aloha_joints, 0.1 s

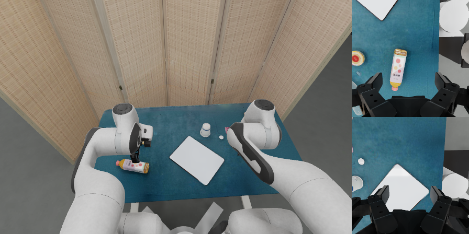R joints 0 -38 0 -153 1 116 45, 346 -250 301, 2 1 -100, -100 2 -2, 68. L joints 0 -41 0 -154 -1 112 46, 327 246 306, 0 -1 -100, -100 2 0, 85. Camera -97 76 1112, 62 -2 -78, -3 -100 0
[-0.004, -0.716, -0.004, -2.684, -0.013, 1.961, 0.804, 1.00, -0.003, -0.670, -0.003, -2.673, 0.009, 2.028, 0.794, 0.80]

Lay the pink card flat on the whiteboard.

[-0.004, -0.716, -0.004, -2.684, -0.013, 1.961, 0.804, 1.00, -0.017, -0.450, -0.029, -2.559, -0.011, 2.099, 0.749, 0.80]
